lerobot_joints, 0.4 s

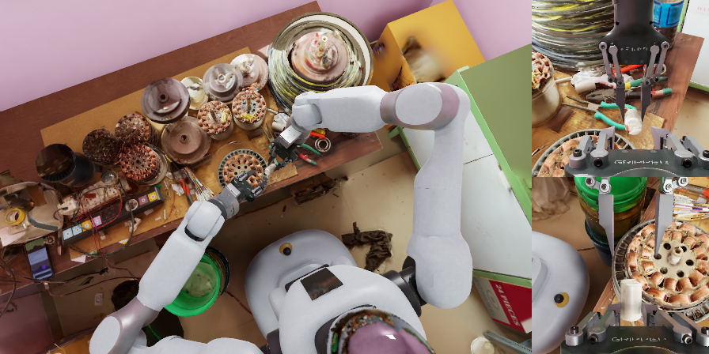R joints 39 67 -118 86 62 9 -39, 427 -60 524, -18 48 -86, 94 34 -1, 24. L joints 26 -35 36 -114 -49 38 16, 412 -11 572, 25 -69 -68, -94 -34 0, 43. Camera 231 59 1735, 14 -7 -99, -44 -90 0
{"right_j1.pos": 39.2, "right_j2.pos": 67.3, "right_j3.pos": -118.0, "right_j4.pos": 86.4, "right_j5.pos": 61.9, "right_j6.pos": 9.0, "right_j7.pos": -39.2, "right_grip.pos": 23, "left_j1.pos": 26.1, "left_j2.pos": -35.4, "left_j3.pos": 36.1, "left_j4.pos": -114.1, "left_j5.pos": -48.6, "left_j6.pos": 38.2, "left_j7.pos": 15.6, "left_grip.pos": 42}

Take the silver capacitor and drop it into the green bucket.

{"right_j1.pos": 39.2, "right_j2.pos": 67.3, "right_j3.pos": -118.0, "right_j4.pos": 86.4, "right_j5.pos": 61.9, "right_j6.pos": 9.0, "right_j7.pos": -39.2, "right_grip.pos": 0, "left_j1.pos": 26.7, "left_j2.pos": -38.0, "left_j3.pos": 37.5, "left_j4.pos": -111.6, "left_j5.pos": -47.1, "left_j6.pos": 37.3, "left_j7.pos": 14.8, "left_grip.pos": 41}
